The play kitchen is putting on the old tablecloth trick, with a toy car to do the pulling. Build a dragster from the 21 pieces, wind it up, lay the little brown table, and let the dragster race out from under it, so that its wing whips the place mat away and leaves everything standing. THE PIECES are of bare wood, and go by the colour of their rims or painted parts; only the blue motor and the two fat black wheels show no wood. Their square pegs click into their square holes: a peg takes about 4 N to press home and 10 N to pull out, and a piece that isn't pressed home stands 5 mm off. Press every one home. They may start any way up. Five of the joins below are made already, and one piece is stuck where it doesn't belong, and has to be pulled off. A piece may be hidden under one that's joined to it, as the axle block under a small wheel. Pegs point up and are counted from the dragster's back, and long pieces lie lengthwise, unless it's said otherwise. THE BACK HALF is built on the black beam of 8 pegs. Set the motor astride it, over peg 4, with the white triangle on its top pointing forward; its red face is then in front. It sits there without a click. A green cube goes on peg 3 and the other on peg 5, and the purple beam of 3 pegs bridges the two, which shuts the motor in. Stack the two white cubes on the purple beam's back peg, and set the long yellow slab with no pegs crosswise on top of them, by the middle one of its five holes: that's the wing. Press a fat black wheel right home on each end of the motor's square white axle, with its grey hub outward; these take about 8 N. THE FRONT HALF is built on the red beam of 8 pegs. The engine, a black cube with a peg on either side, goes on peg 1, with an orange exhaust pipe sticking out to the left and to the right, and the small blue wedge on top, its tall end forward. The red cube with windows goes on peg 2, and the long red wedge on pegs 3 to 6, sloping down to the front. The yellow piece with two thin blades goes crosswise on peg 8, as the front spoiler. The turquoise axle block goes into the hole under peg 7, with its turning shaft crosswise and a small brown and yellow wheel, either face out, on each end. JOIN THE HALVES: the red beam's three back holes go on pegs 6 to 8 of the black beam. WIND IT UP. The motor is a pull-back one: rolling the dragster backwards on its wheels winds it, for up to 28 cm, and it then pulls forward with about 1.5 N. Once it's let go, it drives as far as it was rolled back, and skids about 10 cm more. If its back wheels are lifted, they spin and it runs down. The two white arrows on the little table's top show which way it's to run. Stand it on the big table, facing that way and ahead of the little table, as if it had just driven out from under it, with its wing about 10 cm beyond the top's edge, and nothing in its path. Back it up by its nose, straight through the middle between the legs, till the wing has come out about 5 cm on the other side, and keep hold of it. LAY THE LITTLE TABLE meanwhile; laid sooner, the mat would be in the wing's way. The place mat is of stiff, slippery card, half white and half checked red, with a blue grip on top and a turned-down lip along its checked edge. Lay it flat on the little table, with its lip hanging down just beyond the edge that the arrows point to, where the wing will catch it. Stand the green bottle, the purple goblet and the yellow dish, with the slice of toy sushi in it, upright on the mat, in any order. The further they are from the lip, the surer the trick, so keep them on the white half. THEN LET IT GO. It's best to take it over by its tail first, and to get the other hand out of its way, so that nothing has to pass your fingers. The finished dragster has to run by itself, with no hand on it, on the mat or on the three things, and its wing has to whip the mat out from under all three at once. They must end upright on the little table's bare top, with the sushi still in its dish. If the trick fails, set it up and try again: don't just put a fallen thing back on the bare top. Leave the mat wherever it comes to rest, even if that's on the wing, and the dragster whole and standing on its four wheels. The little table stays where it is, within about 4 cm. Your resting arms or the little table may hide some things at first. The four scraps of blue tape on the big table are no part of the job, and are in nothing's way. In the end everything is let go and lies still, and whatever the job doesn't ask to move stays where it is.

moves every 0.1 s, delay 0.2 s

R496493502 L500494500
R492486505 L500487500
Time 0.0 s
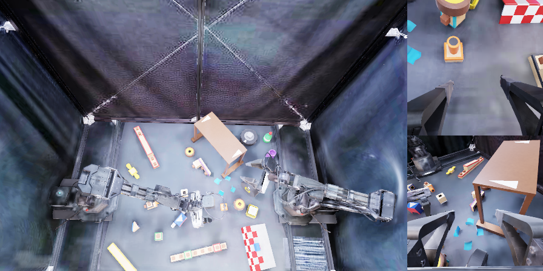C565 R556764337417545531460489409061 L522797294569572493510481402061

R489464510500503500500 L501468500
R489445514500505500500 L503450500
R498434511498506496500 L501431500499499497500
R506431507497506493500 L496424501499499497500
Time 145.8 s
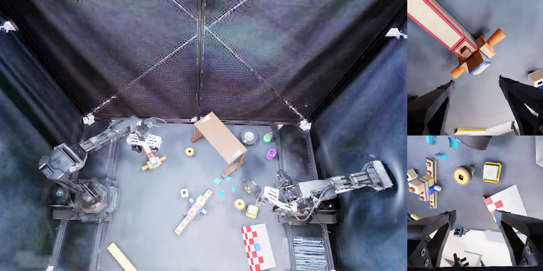C565 R574766299457589486412463531057 L449782360512596475596482478057

L499495509508553485500
L499498509508553485500
L499500509508554486500
L499504509508553486500
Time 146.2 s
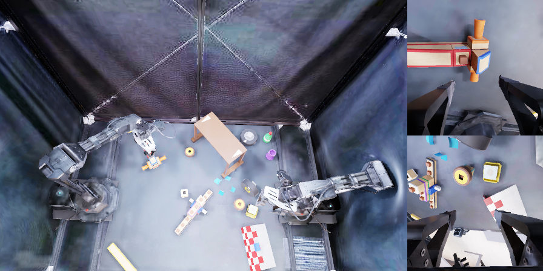C565 R574766299457589486412463531057 L448781360511596475554473420057

L500506509508553486500
L499510509508553486500
L497512508508554486500
L496515506507552487500
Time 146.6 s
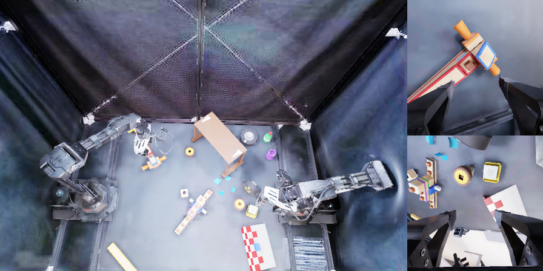C565 R574766299457589486412463531057 L445783362510597476484478404057

L496517505507550488500
L497516503505538490500
L498515501503527493500
L499511500501513496500
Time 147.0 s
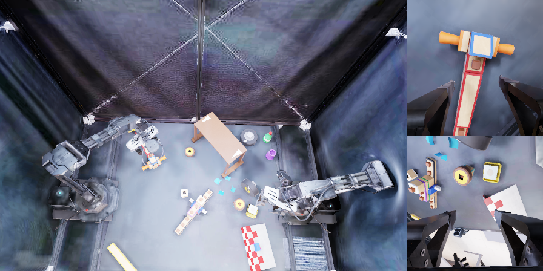C565 R574766299457589486412463531057 L443788365510597478425493434057

L499507498500505498500
L499503498
hold
hold
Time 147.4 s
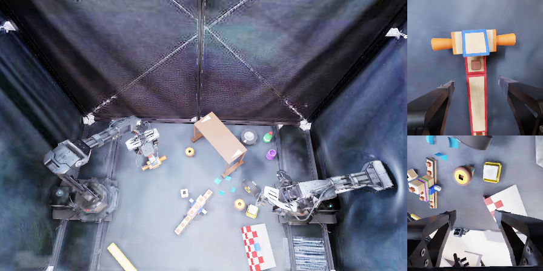C565 R574766299457589486412463531057 L442791366511597479415498448057

hold
hold
hold
hold
hold
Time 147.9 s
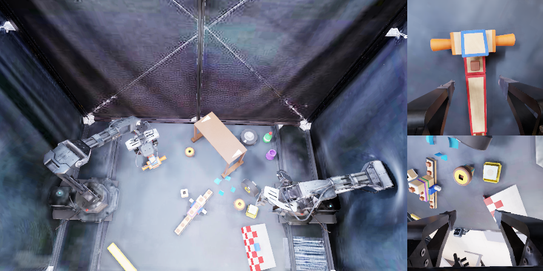C565 R574766299457589486412463531057 L442792365511597479415498448057

hold
L501504499
L502507498
L503515496
L504522494
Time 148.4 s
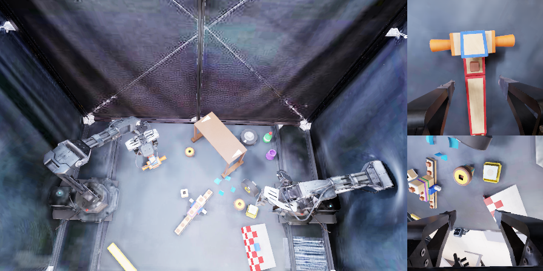C565 R574766299457589486412463531057 L442792365511597478415498448057

L505527492
L506528491
L505526491
L505522492
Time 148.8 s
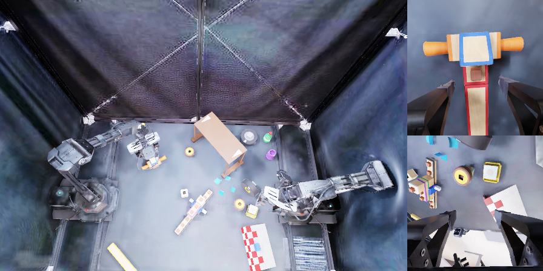C565 R574766299457589486412463531057 L443801364512597479415499447057

L504514494
L503508495
L502503497
L502502497
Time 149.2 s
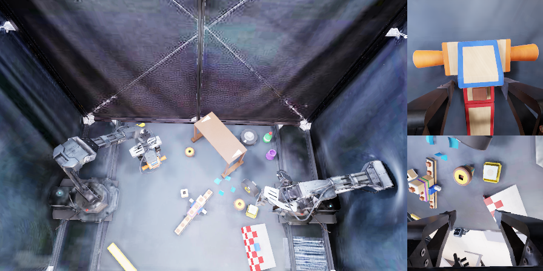C565 R574766299457589486412463531057 L444806363512597479415499447057

L501501497
L501501497
L501501497500501501461
L501500498500501501461
L500500499500501501474
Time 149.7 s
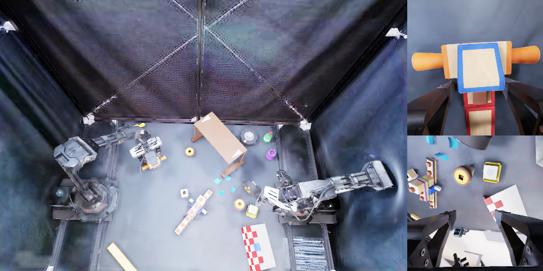C565 R574766299457589486412463531057 L444807362512597479415499447051

L500500501500500500488
L500500501500500500488
L500500501500500500488
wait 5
L500496501
L500493500
L502483499500499501490
L505474499501497501490
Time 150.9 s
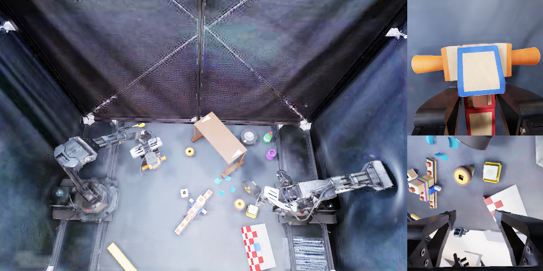C565 R574766299457589486412463531057 L444807361510597478414497449031

L517466494502490504490
L526463487503484507490
L535465478504478510490
L539468473506474511490
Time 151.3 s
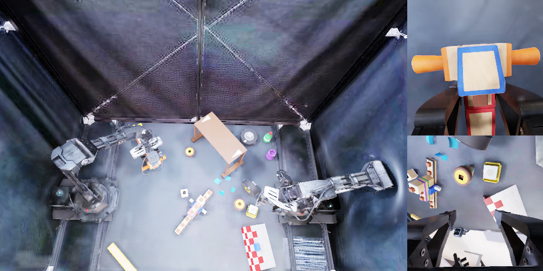C565 R574766299457589486412463531057 L447799357506597477422490438031

L540471470508472510490
L540472468510471509490
L538474466512470507490
L538475463513469505490
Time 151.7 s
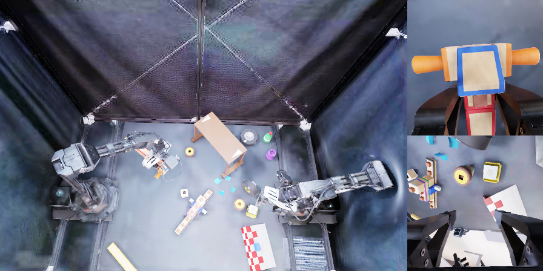C565 R574766299457589486412463531057 L459792347498599483448484416031

L536478460513468502490
L536480458513468500490
L534483455513467497490
L533484452513467495490
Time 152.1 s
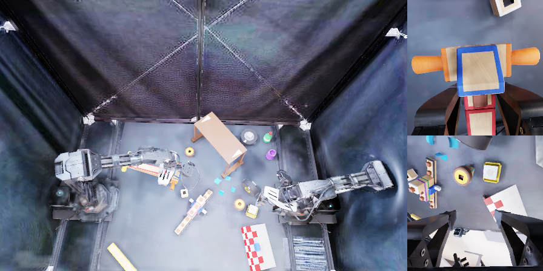C565 R574766299457589486412463531057 L473786330493600497494496400031

L530484448511467492490
L528485446511468490490
L524486443509468487490
L522487442508469485490
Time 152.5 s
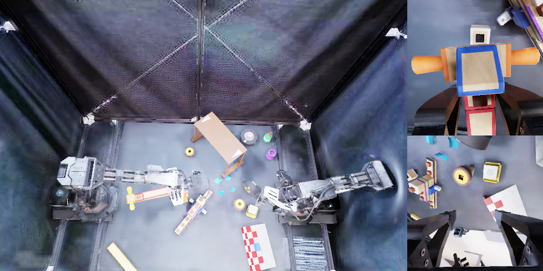C565 R574766299457589486412463531057 L481783313497600507533508406031

L518489441505471483490
L516491441504472482490
L512504453502480485490
L509516463501487489490
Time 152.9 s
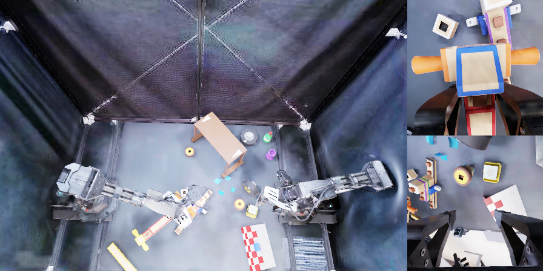C565 R574766299457589486412463531057 L487782290508598517572506431031

L508526482500494493490
L505531495500498496490
L505528502
L505522504
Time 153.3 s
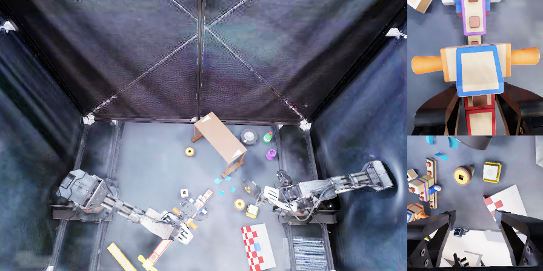C565 R574766299457589486412463531057 L489789280514597518579499439031

L506513505
L506508505
L505503505
L505499506
